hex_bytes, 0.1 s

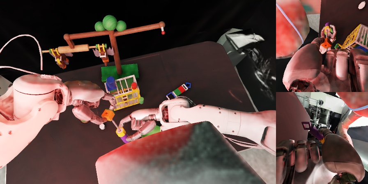R -48 657 76, -62 17 -77, 60 -52 -60, 22, tips -42 -82 196, -40 -112 197, -23 -78 100, -3 -80 92, 15 -86 82. L -99 534 131, 33 86 -39, 37 26 89, 27, tips -43 83 194, -42 120 196, -19 78 98, 0 79 93, 19 85 82. Camera 806, 0 93 36, 100 0 0

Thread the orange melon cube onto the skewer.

800800800800800800FFF8008008008008008008008008008008008008008008008057FC82D7FA7FD7FEFF4800800800800800800800800800800800800800800800
